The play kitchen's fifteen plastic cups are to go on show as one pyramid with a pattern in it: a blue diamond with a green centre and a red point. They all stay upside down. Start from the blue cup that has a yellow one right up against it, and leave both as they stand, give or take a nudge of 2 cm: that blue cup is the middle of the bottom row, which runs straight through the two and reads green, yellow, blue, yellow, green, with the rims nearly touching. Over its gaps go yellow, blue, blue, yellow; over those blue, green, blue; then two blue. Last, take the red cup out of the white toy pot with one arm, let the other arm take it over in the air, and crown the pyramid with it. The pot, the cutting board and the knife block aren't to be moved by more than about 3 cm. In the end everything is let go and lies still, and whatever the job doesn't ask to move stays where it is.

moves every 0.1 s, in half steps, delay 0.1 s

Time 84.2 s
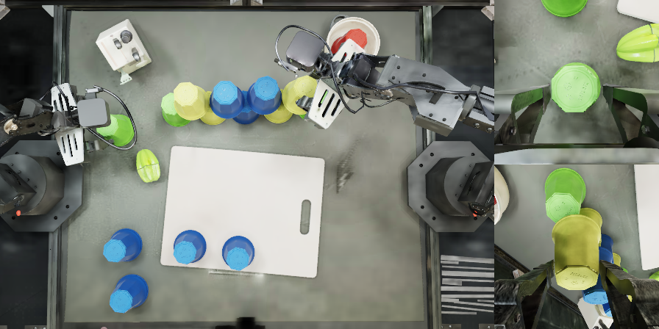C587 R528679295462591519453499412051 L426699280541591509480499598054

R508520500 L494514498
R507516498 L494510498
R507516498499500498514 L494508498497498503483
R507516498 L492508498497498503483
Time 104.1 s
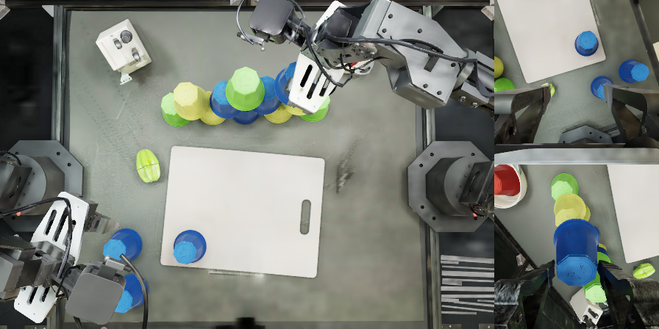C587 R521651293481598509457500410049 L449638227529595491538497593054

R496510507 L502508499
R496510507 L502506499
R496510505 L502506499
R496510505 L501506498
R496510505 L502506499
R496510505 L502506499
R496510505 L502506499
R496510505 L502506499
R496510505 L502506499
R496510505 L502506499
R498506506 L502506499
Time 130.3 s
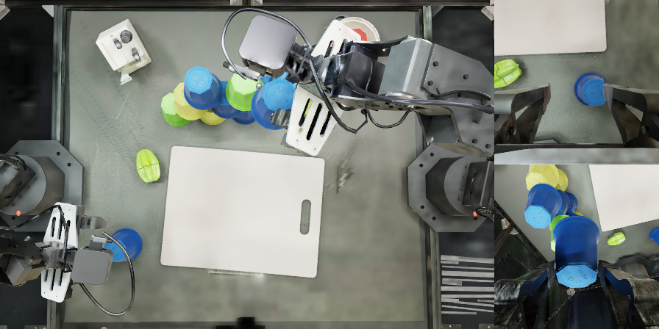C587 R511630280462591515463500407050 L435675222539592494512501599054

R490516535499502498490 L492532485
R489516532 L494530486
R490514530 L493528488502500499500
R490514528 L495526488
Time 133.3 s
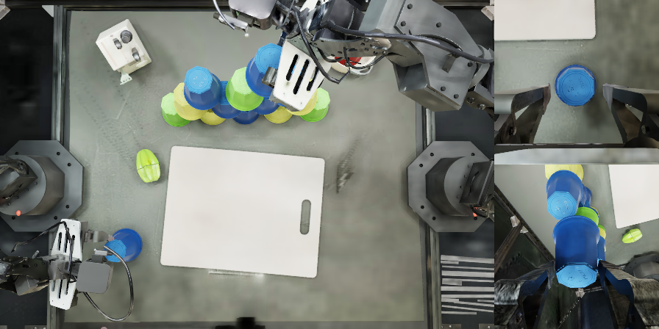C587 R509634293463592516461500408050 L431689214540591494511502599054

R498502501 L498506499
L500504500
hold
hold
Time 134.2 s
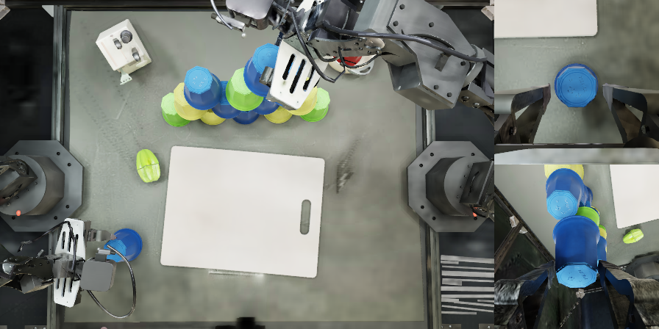C587 R508636293463592515461500408050 L431694214540591495511501599054

R512510493 L500534500
R514508494502500499490 L499528502
R514510494 L499524502
R510508492 L499518502
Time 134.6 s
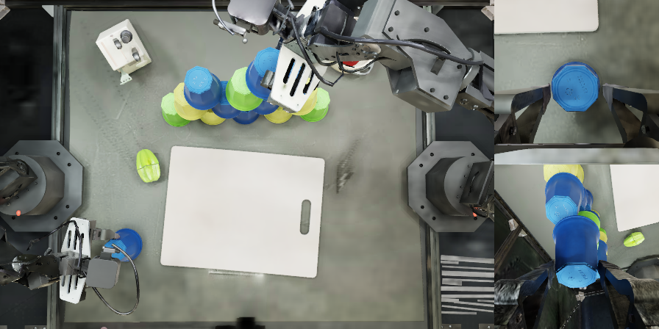C587 R509639293464592516461500408050 L431699214540591495512501599054

R508506494 L499514502
R506502493 L500508500
R506498493 L499506502
R506500493500500500514 L499502502501498498483
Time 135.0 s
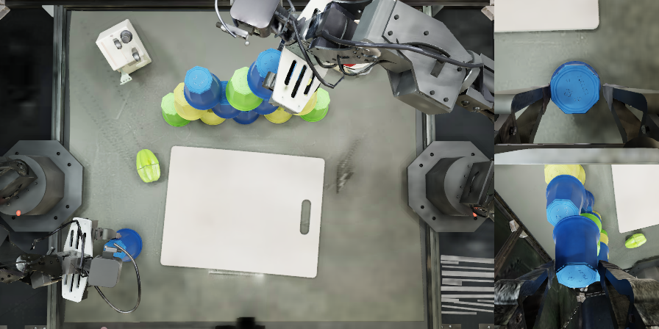C587 R509640293464592516461500408050 L431700214540591495512501599054

R506500493500500500506 L499502502501498498483
R506500493 L499502502500500500487
R505498495 L498502501502500501487
R506498493 L498502501502500501487
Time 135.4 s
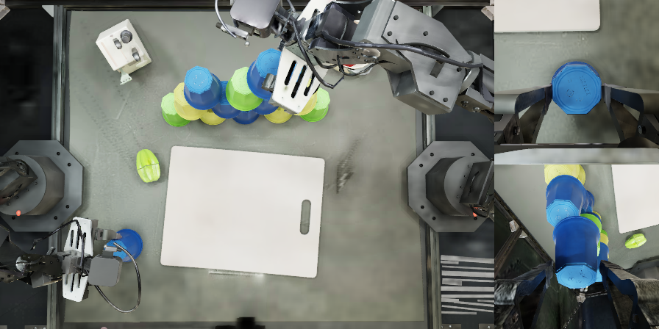C587 R510640293464592516461500408054 L431700214541591495511501599050

R505498495 L498502501
R504484495 L498490501
R504474495 L498478501
R502442494 L498448499
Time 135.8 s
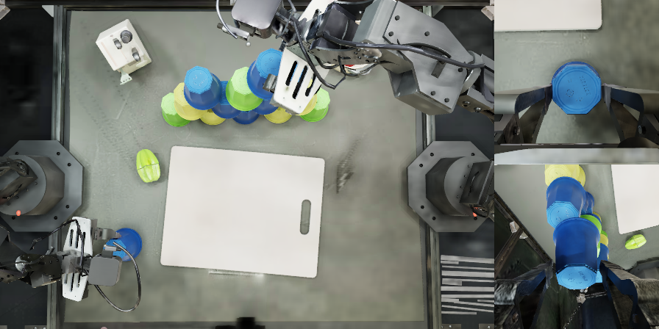C587 R510639293464592516461500408054 L430699215540592496511499599050

R499422496 L502420492
R511420497499494496500 L512412503498494499490
R525426499498490491500 L519416515498490499490
R562430507497488489500 L541420549498486499490
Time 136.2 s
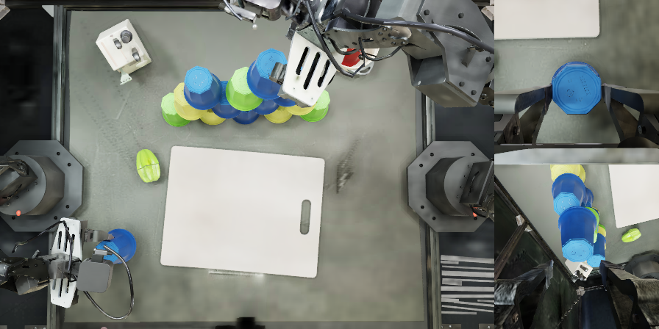C587 R512624292465592515463501407054 L431687216540592497509499600050

R593430517497488489500 L561420573498484499490
R609428534497490489500 L573418589496482499490
R612420537498490491500 L573420590497482497490
R583452529500492494500 L553436562497486497490
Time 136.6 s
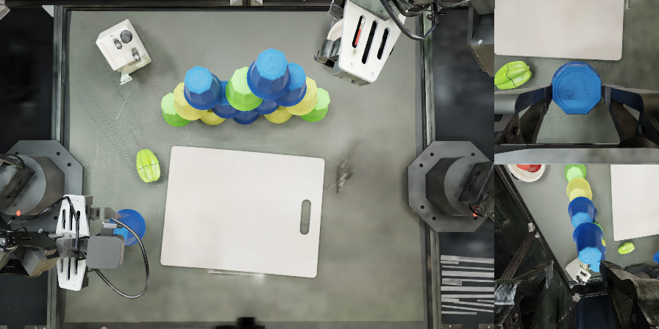C587 R529612297470595511471503404054 L442674231540592501501498600050

R551492518497494495500 L532454536496490499490
R530510510499494496500 L520464516498494499490
R526516509499496496500 L519468514
R528518512499496496500 L519468515499496498490
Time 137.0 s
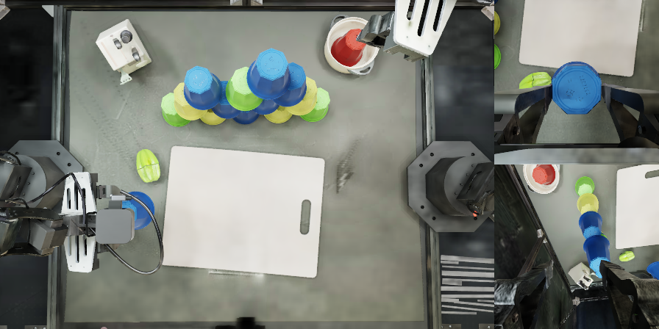C587 R536612300473596510475503403054 L446667237540592502496499600050

R528518512 L519470515
R524524511497498495500 L518470517498494499490
R520526510497496495500 L520470518
R520530510497496495500 L520468518499494498490
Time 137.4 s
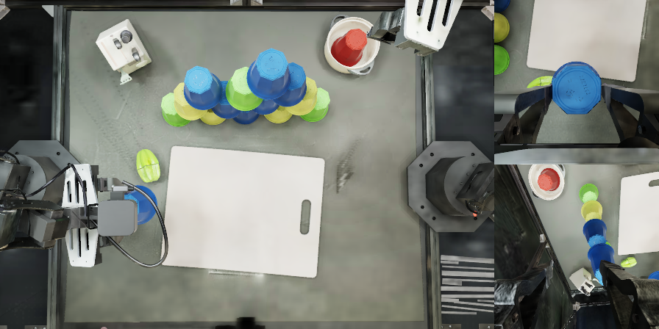C587 R540615303475596510477503403054 L448663240540592503494499600050

R518530509 L520468518
R518530509499496498500 L520468518499496498490
R518532509497496495500 L520470518500494500490
R518532509497496495500 L520470518
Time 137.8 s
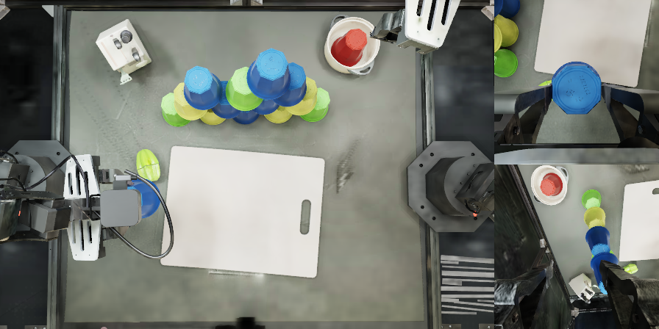C587 R543620305476597509479504402054 L451659244540592504491499600050

R516532509497496495500 L520470518499496498490
R514532508 L519470520499496498490
R514534508499496498500 L519470520499494498490
R516534509497496495500 L520470518
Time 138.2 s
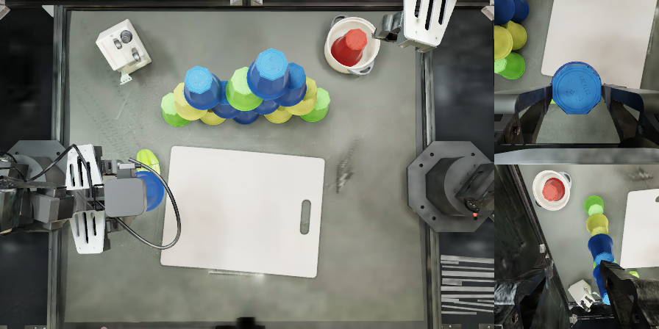C587 R545626307478597508481504402054 L453656247540592505489499599050

R516534509497496495500 L520468518499496498490
R514534508497496495500 L519470520
R514532508 L519470520499494498490
R513534506497496495500 L519470520501494498490
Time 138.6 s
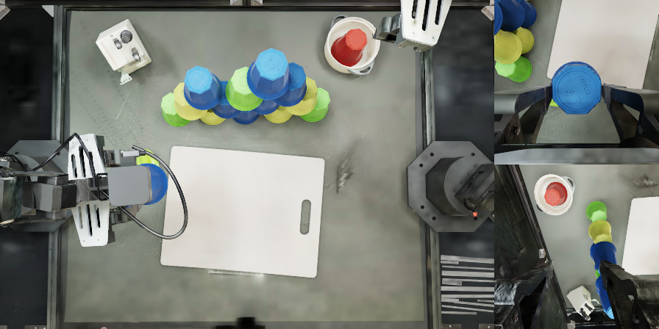C587 R547631309480598507484503401054 L456652250540592506486500599050

R514534508 L521470520
R514534508499496496500 L521470522501496498490
R514532508 L521472522
R511522505 L513478514
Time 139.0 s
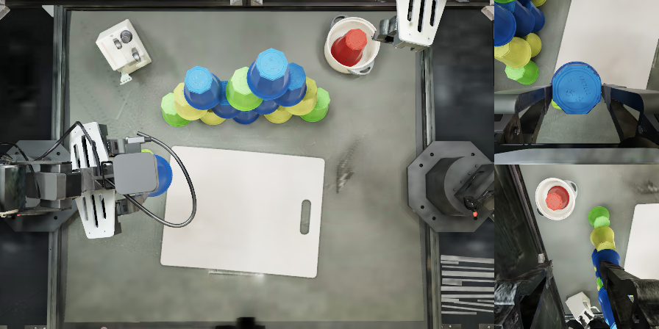C587 R548637310482598506486504401054 L459648254539592507484499599050

R509522505497498497500 L513478514499496498490
R513526506497496495500 L517476515
R512534508497496495500 L519474520499496498490
R512538509497496495500 L521472522499494498490
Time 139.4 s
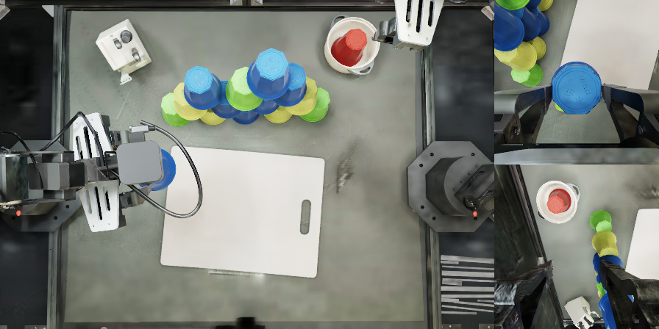C587 R550640312483598505488503401054 L461646257539592508482499598050

R512538508497496495500 L520472524
R512538508497498495500 L521472522
R512538509497498495500 L521472522499496498490
R512538508497496495500 L521472522499494498490
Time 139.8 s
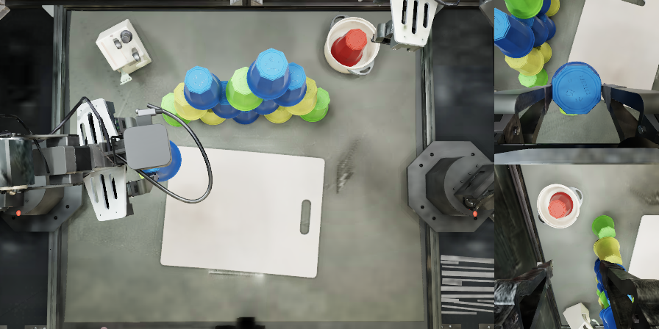C587 R551645313484599505490503401054 L464642260539592509480499598050

R512540509497496495500 L521474522
R510540509497496495500 L519474522501496498490
R510542509496498493500 L520474524
R512544508496498493500 L520474524499496496490
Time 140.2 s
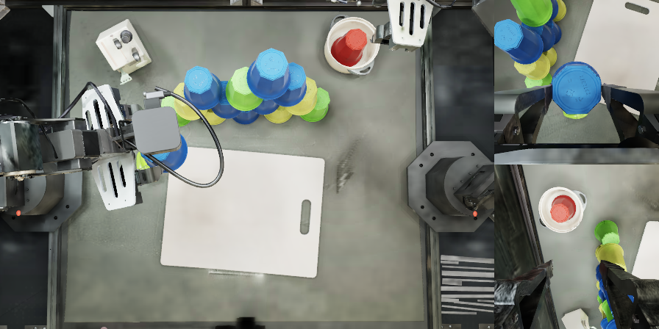C587 R552650315486599505493504400054 L467639264538592510478499597050

R511544507496496493500 L520474526499494496490
R510546509495496495500 L520476524499494498490
R510546509495496495500 L520476524
R510544509495496495500 L520476524499496498490
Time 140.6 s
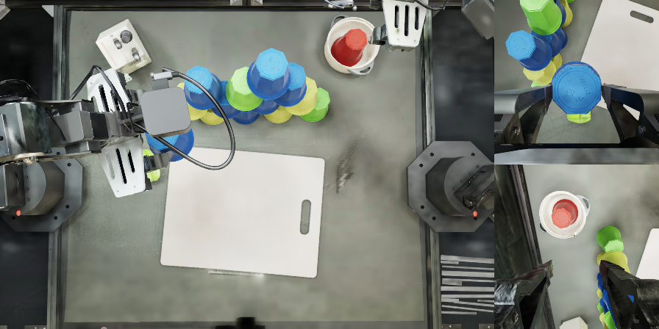C587 R554656317488599504496504400054 L470637269538592511475499597050

R511544507496496493500 L520476524
R511544507496498493500 L520476524501496496490
R507534504495498495500 L514480516
R507534504495498495500 L514482516
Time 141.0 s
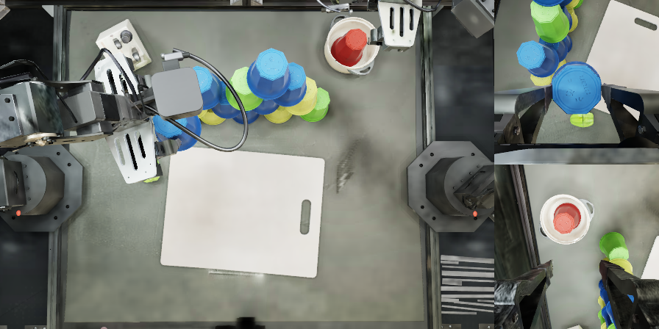C587 R554661319490599504498503400054 L473635272538592511472499596050

R510538503495496495500 L517482521499498496490
R511542505495496495500 L519480528499496496490
R511544507495496495500 L519480528499494496490
R512544508496498493500 L520480526501494496490
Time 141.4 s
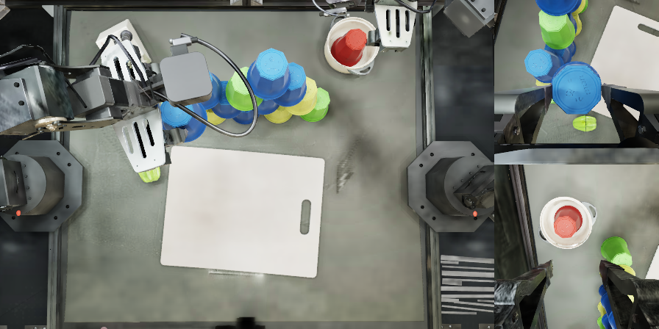C587 R555666320491600503500503400054 L476634277538592512470499595050

R511544507496498493500 L520480524
R511544505496496493500 L522482527499496496490
R509544505495496495500 L521484529
R511544505495496495500 L519486528499496498490
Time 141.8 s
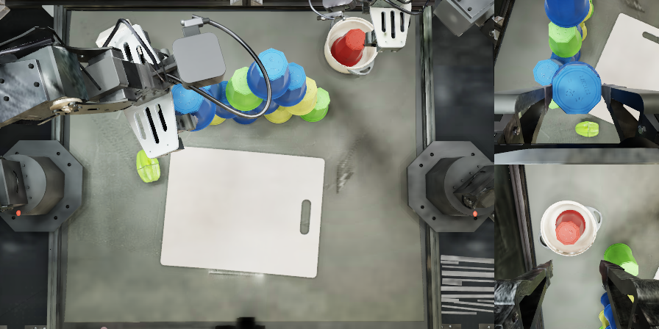C587 R556672322494600503502503400054 L479633281537592513468500595050

R511544505495496495500 L518486526
R511540505495498495500 L519486522501496496490
R512538503495498495500 L517484521501496496490
R510534501495498495500 L514484518501496496490
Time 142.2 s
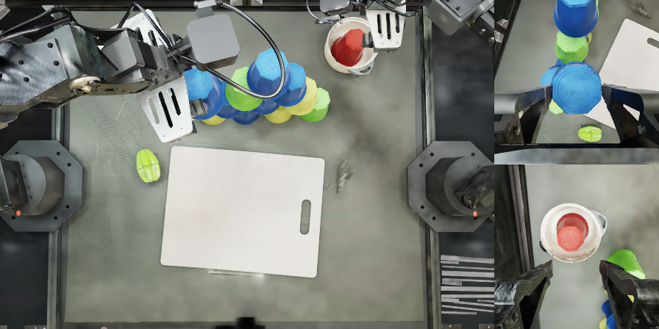C587 R557677323495600502504502400054 L483634285536592514466500594050

R510532503497498495500 L512486518
R510530501497498495500 L510488517502498494490
R508530500497498495500 L508488515
R509528498495498495500 L511486513500498494490
